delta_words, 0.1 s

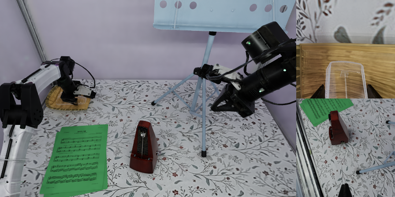R 179 359 383, -56 80 23, 39 1 92, 0. L -360 640 748, 4 95 32, -12 32 -94, 54. Camera 671, 0 65 76, 100 1 0

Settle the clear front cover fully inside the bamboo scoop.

R right 0 L open 15
